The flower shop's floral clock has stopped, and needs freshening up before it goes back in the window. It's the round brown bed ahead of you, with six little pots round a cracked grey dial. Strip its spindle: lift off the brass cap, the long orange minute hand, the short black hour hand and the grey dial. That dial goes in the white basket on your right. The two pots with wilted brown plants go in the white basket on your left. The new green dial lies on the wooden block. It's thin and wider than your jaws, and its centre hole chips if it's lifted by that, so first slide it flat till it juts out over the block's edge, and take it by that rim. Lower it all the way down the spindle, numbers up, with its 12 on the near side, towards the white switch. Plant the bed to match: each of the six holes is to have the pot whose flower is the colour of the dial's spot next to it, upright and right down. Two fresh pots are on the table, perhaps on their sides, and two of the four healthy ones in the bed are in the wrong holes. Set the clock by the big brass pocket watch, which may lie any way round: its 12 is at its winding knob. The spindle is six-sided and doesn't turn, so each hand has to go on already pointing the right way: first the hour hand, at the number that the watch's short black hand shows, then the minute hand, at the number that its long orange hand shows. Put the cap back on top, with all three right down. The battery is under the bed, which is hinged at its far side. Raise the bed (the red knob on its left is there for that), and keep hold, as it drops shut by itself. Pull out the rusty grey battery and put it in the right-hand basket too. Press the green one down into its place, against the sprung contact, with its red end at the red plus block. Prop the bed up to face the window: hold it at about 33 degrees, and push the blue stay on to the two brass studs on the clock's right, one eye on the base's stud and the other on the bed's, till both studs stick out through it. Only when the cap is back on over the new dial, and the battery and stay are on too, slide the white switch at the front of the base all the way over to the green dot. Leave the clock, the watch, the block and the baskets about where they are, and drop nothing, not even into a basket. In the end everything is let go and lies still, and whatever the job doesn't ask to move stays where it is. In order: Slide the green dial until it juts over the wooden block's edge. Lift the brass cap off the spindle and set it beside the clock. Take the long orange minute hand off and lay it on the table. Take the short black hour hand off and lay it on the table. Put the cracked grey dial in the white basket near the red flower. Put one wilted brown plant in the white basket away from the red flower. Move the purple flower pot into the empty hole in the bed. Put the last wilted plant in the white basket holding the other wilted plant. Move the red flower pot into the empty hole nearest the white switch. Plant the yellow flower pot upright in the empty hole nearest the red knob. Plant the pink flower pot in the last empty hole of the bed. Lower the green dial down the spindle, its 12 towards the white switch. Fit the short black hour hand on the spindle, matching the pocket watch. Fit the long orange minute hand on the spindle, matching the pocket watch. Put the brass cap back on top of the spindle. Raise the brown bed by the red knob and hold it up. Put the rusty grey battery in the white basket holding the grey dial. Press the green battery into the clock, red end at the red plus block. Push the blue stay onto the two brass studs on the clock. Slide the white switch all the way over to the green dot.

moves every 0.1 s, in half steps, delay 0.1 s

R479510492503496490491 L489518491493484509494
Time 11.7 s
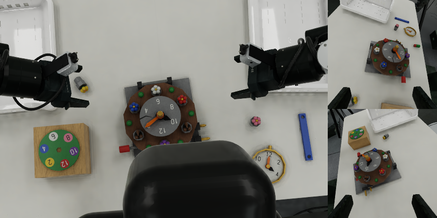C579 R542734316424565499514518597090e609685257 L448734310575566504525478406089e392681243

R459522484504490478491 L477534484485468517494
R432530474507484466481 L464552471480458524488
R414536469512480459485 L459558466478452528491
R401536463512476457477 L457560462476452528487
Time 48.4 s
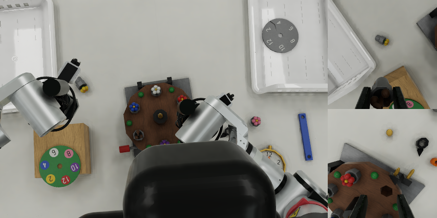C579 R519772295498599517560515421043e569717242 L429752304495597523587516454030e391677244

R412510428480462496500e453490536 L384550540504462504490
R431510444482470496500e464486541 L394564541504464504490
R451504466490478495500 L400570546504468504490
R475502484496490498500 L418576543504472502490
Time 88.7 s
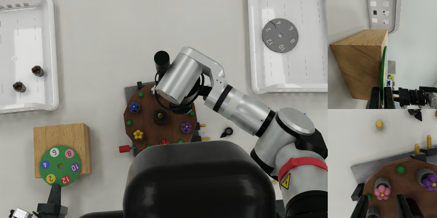C579 R511774312505600500493500400041e560700273 L423778249506513599501401513004e432707177

hold
R523500486500488500500 L506476503
R547498472500476502500 L510450505
R580512455498464502500 L537444517500504500496
R597524446498454500500 L564452532502508500496
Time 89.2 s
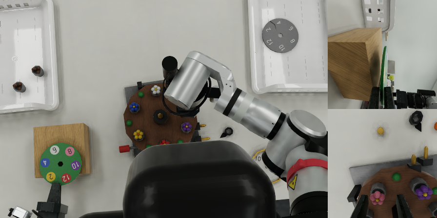C579 R516774308503600501506500400041e567701271 L426772250507513599501401513004e432703172

R605540443498452500505 L579458541504510498496e501484484
R603548441498452502505 L581466541504508498496e499492492
R599556444496458500500 L583472543504510498496
R591560448496462500500 L582474545502510498496
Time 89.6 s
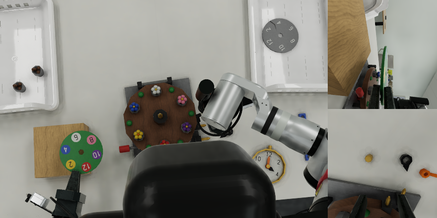C579 R536781298501600501542500409045e587700264 L442765259514511598502401511004e433700168

R566550459498472500500 L584476549504510498496
R549540468498482500500 L584476549506510497496
R523520486500490500500 L586480552504510496496e504522524
R511506493 L586482552504510498496e502524528
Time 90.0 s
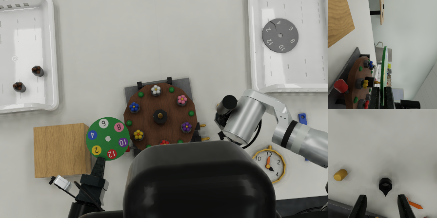C579 R547790291500600500558500419046e595699258 L459761268522510597502400509004e437702170

L588484550504512498496
L586486552504510498496
L586490554506510497496
L586496552504510496496e518536552
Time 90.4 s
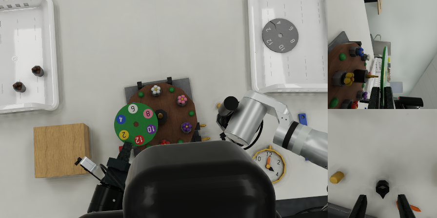C579 R548791291500600500558500419046e596699258 L477758278530507595502400507004e439708176

L571500542502508498496e510530547
L557498533504506498496
L531500519
L509498509
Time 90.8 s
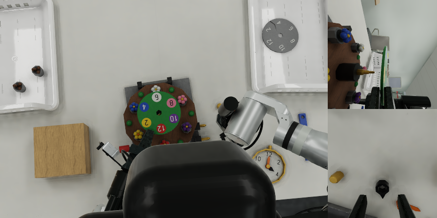C579 R548791291501600500559500419046e596699258 L489759285534505594502400505004e442713184

hold
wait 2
L498500502494498501496
L498502500490498503496
L496506496492498503496
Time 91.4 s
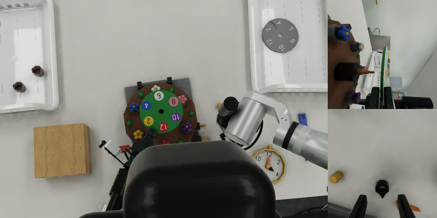C579 R548791291501600500559500419046e596699258 L491759286535508593503400507004e443713184

L494510496492498501496
L496514498494498501496
L498516500
L498518500e488508517
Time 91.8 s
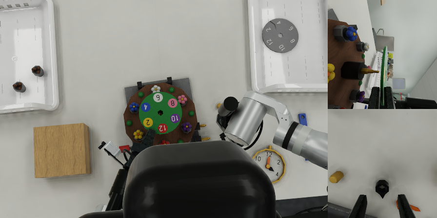C579 R548791291501600500559500419046e596699258 L490761285534513593505401512004e444713183

L498516504e484510521
L502518500
L502518500
L500518500
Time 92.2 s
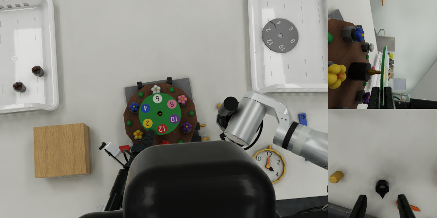C579 R548791291501600500559500419046e596699258 L490765285533513593505401512004e442714186

L500516502
L502516502
L502516500e490508521
L502516500e488508523
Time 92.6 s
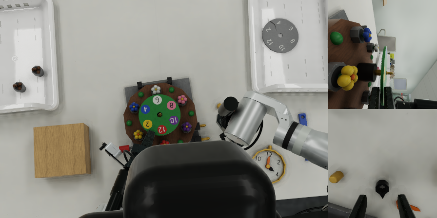C579 R548791291501600500559500419046e596699258 L490769285533513594505401512004e442715188

L502518500
L500516500
L500516500
L500514502
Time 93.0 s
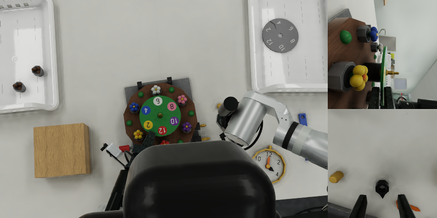C579 R548791291501600500559500419046e596699258 L490772285533513593505401512004e441716192

L500510502
L500504500e493504513
Le491502509
hold
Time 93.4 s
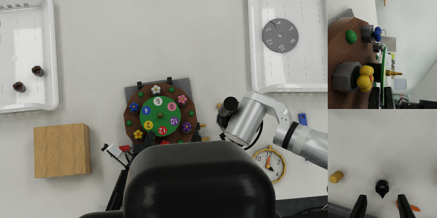C579 R548791291501600500559500419046e596699258 L490773285533513594504401512004e441717194

hold
hold
L500502500500500500518
L500502500500500500518
L500500500500500500513
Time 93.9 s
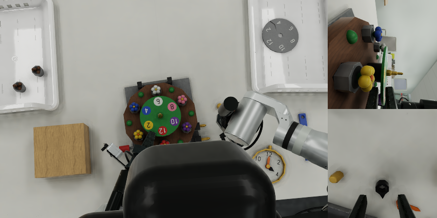C579 R548791291501600500559500419046e596699258 L490774285533513593505401512008e441717194

hold
hold
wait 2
R500516500 L493496483
R500532500 L489492467
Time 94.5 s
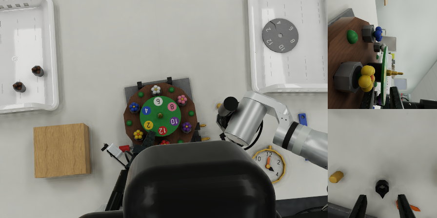C579 R548791291501600500559500419046e596699258 L490774285533513593505401512021e440717194

R502534498 L485496459
R500530498 L487496461
R500522500 L492498475
R500514500 L497500490e488500503
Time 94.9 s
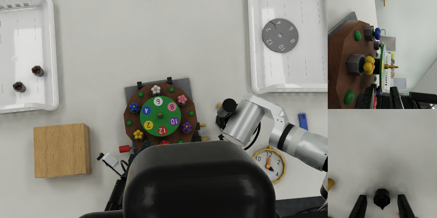C579 R548798290500600500559500419046e593702257 L488772278533513593504401512021e438715189

R500506502500500500460 Le489502509
R502502502500500500460
R502500502500500500469
R502500502500500500476
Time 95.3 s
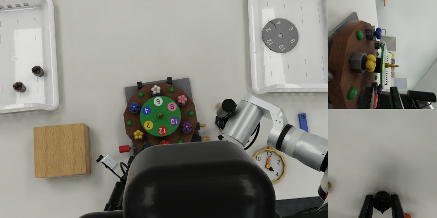C579 R548799290500600500559500419025e592702257 L487772277533513593505401512021e435714189

R502500502500500500476
R502500502500500500476
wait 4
R500474502 L490496499490520501500
R496448502 L480494496482540504500
R469424509502516502490 L464492495477554514505
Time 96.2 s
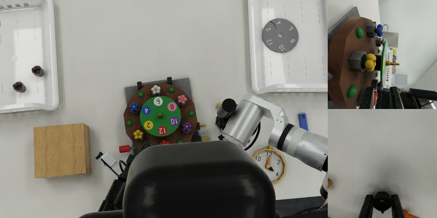C579 R548796290501600499559499419025e593701257 L487772277542518589506402517021e428712191

R444412515502530502490 L464492495472562522505
R422410517502534502490 L460490499471558530505
R410414518502540502490 L462494497473556536500
R400422520502542502490 L456498498461528531505
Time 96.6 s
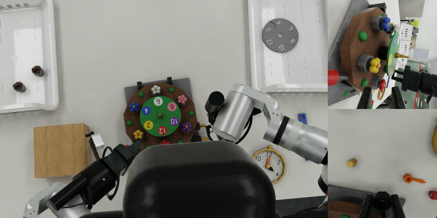C579 R537779292501600499537498407025e590700261 L480771276569544558531410531027e401701206

R396426519502544502490 L448502502449502530500
R388434520502548504490 L456502498448476520505
R384442520502552504490 L455502506450460516500
R386460518502550502490 L458508496450452516505
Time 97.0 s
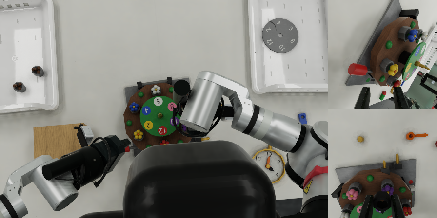C579 R517765295501600499500499400025e575702267 L470772275556574537543435563033e394694215

R388476518502548502490 L458510500454454520500e538542475
R411490512500538502490e422482525 L462514501456454522500e545548492
R431498508500526502490e446476525 L462514501458450522500
R469500509502512498490 L465516505462448521500
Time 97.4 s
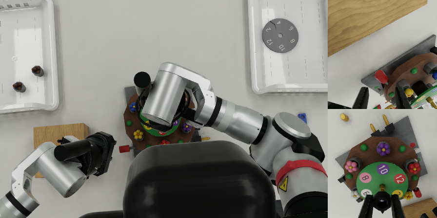C579 R497762298500600499468499405025e557702271 L460775274531592522522470593036e401701212

R490498501 L467520505462446521500
L476518504468454517500
Re510480521 L483514507477464512500
Re510480521 L490510505487480507500
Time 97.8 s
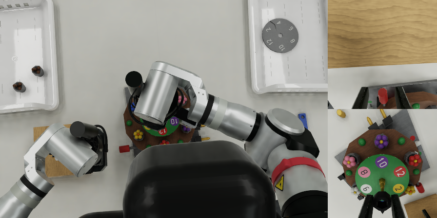C579 R495762298500600499464499407025e554700273 L453779273512599505489496599036e408707218

R503496510 L500502504498494502500
hold
R498500496
hold
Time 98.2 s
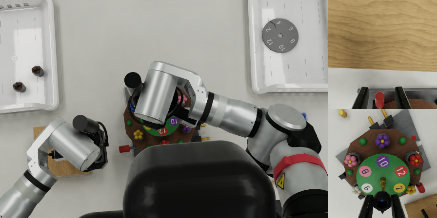C579 R495761299500600500465500406025e555698275 L453780274510599503483499599036e410708220

hold
hold
hold
hold
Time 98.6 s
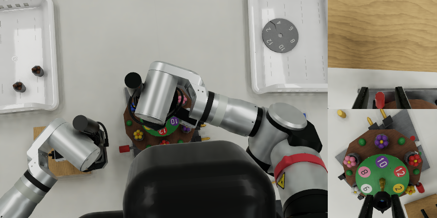C579 R495761299500600499465500406025e555698275 L453780274510599503483499599036e410708220

hold
R500508500
R498516500
R500520500
R500520498e503494506
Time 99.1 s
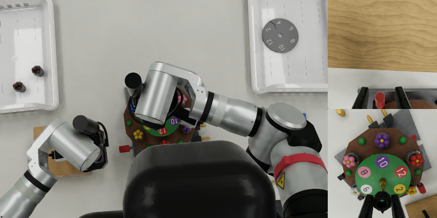C579 R495763299500600500465500406025e555698275 L453780274510599503483499599036e410708220

R502520498e505492508
R506516504
R504518500
R502520500
